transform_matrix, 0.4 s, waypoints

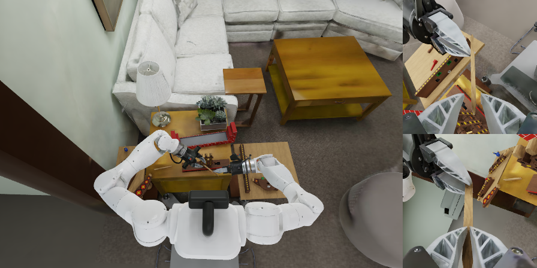R 307 -62 236, -7 98 -20, 37 -16 -91, 11. L 356 15 249, -16 -67 -72, -70 59 -40, 21. Camera -98 8 1389, 50 1 -87, 0 -100 -1
right matrix: 0.925 0.374 -0.070 0.307 0.139 -0.160 0.977 -0.062 0.354 -0.914 -0.200 0.236; gripper: 0.011
left matrix: -0.699 -0.698 -0.158 0.356 -0.440 0.593 -0.675 0.015 0.564 -0.402 -0.721 0.249; gripper: 0.021

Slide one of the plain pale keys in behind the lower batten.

right matrix: 0.925 0.374 -0.070 0.307 0.139 -0.161 0.977 -0.062 0.354 -0.913 -0.201 0.236; gripper: 0.000
left matrix: -0.691 -0.705 -0.159 0.354 -0.448 0.591 -0.670 0.010 0.566 -0.392 -0.725 0.243; gripper: 0.000
